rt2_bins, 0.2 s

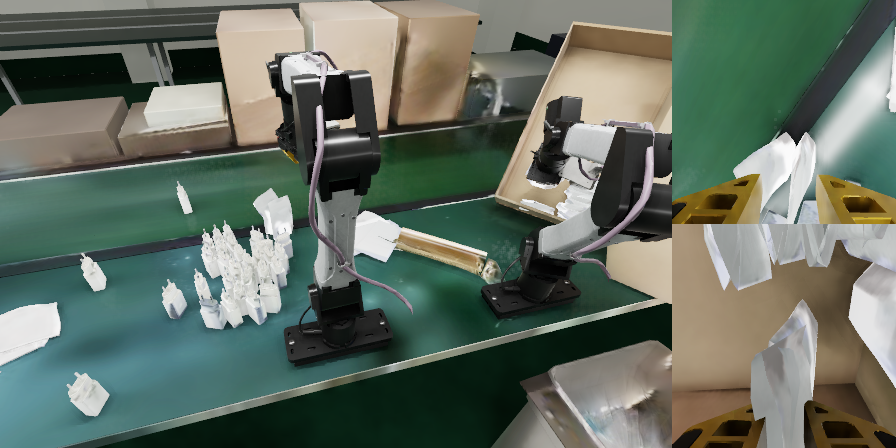R 237 -377 154, 50 -54 -68, -44 52 -74, 13. L 347 209 199, 34 -7 -94, -80 -55 -25, 25. Camera -361 305 613, 74 -19 -65, -24 -97 0

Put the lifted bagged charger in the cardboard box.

0 128 126 119 127 128 127 255 127 139 128 143 132 132 190
